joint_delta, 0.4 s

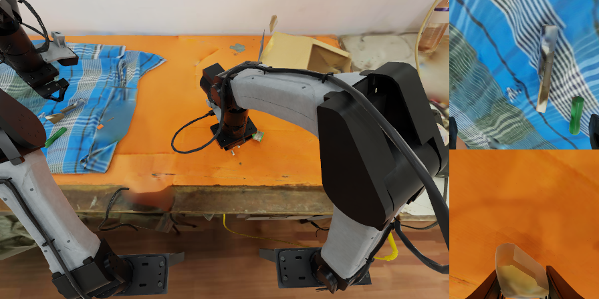R joints 32 116 81 -56 0 7, 311 -36 37, -2 -1 -100, 42 -91 0, 31. L joints 22 139 136 -75 -15 64, 461 464 124, 9 31 -95, -63 -72 -30, 98. Camera 57 3 567, 41 -3 -91, -4 -100 2

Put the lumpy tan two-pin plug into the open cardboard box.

R499449558400500500469 L500500500500500500501
